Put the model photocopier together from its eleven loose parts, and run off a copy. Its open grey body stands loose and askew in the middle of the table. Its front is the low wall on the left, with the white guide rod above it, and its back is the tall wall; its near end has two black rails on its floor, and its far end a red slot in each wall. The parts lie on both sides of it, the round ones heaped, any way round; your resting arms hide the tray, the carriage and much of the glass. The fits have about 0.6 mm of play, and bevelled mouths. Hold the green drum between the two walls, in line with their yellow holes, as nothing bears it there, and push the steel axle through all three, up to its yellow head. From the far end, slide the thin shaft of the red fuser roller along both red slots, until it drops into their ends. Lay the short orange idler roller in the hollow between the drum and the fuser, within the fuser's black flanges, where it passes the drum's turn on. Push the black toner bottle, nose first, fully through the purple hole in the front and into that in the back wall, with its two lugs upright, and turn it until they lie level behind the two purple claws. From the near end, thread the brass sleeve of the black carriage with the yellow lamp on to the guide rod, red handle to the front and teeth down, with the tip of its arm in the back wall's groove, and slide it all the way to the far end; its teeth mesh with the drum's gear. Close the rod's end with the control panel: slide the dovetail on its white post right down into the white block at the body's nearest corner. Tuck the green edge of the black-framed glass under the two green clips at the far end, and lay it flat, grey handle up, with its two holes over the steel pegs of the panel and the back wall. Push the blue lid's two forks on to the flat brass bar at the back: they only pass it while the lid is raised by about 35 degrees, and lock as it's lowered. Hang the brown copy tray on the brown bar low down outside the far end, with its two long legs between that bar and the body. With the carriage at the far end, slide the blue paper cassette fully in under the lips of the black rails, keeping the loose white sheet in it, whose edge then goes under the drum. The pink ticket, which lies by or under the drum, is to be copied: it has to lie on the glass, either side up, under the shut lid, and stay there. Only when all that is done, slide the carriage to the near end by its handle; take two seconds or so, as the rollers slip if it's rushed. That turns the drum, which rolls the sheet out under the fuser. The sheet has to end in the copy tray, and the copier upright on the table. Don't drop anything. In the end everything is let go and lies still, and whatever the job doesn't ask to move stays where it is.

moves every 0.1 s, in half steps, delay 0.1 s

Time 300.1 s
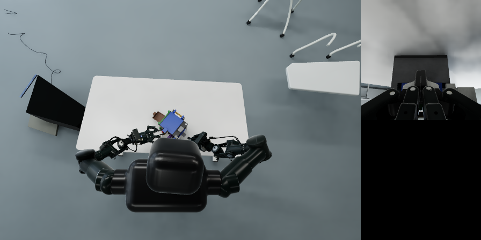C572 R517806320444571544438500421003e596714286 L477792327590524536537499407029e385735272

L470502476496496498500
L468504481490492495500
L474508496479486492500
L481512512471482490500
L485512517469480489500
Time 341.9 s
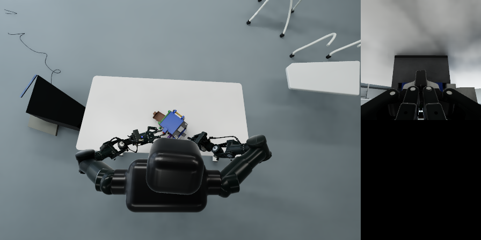C572 R517806320444571544438500421003e596714286 L477792327590524536537499407029e385735273

L485500511
L485498511
L483500513
L483500513
L485498513
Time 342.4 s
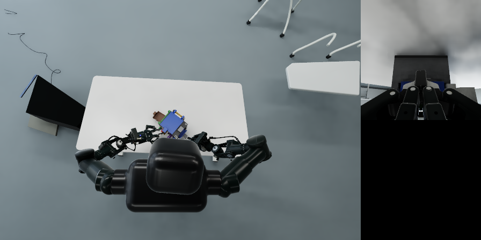C572 R517806320444571544438500421003e596714286 L474792329590525536537499407029e385735273

L487498511
L491498509
L491500509
L489500509
L493498507
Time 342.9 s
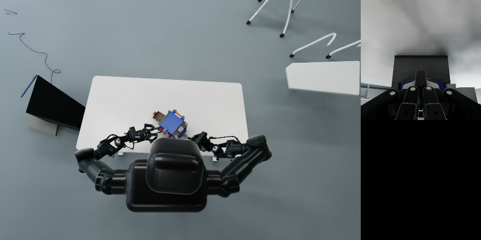C572 R517806320444571544438500421003e596714286 L472792331590525536537499407029e385734274

L493498507
L489498509
L491498509
L494498504e502506494
Le502506494
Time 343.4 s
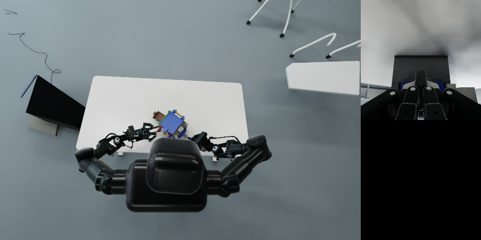C572 R517806320444571544438500421003e596714286 L470792333590525536537499407029e385734274

hold
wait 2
R496500502
R491500507
R489500509
R489498511
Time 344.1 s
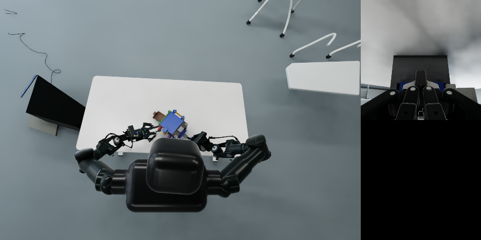C572 R516806320444571543438500421003e596715287 L470792333590525536537499407029e385735274

R489500511
R487498511
R487496511
R487498511
R491498507
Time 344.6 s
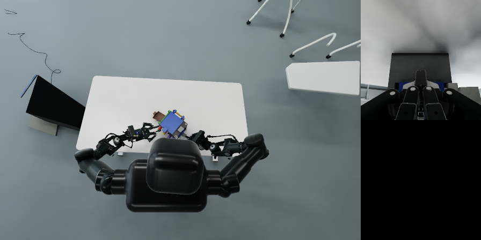C572 R514806322444571543438500421003e594715288 L470792333590525536537499407029e385735274

R496498504
hold
hold
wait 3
R506498496
R511498491
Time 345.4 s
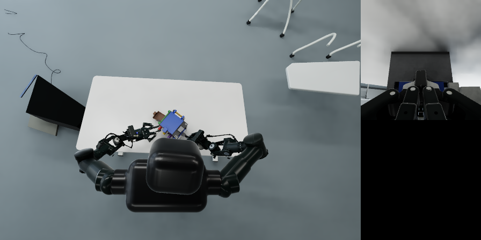C572 R513806322444571544438500421003e594716289 L470792333590525536537500407029e385734274

R515502487
R509504489
R509504489
R511502489
R515502487
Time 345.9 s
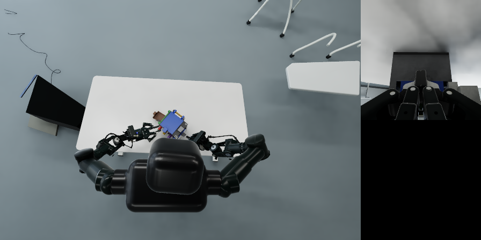C572 R515806321444570544438500421003e595715287 L470792333590525536537500407029e385734273

R511502487
R507504489
R503504492
R502502494
R502502496
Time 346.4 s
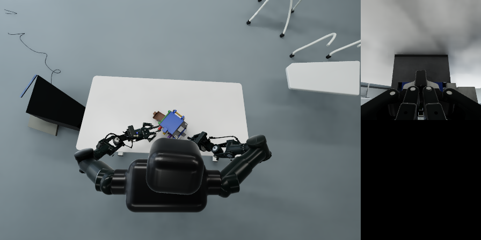C572 R517806320444570544438500421003e596714286 L470792333590525536537500407029e385734273

R502502496
R502502496
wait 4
L521500484500502500500
L538500471
L538500469
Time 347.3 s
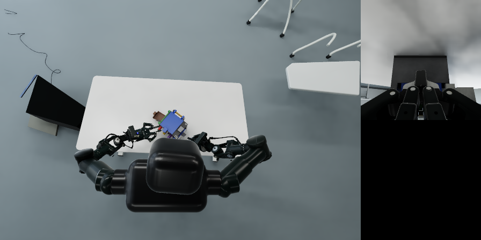C572 R517806319444571544438500421003e597714286 L471792332589525537538501408029e385735273

L535502467
L535502467
L535500467
L532500471
L528500474
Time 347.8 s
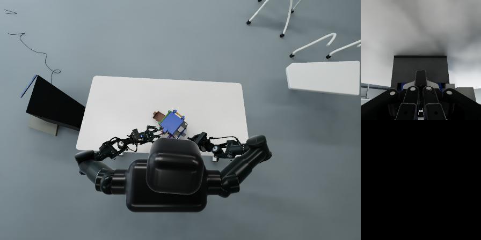C572 R517806319444571544438500421003e597714286 L477792328589525538539501408029e385736272

L524500476498506498500
L520500478
L524500476
L526500474
L526500474
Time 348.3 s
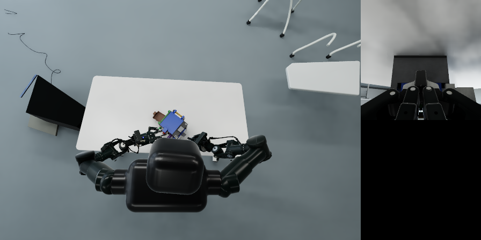C572 R517806319444571544438500421003e597714286 L480792326589525537538501408029e385736271

L520498478
L517498483
L515500483
L513500485
L513500485
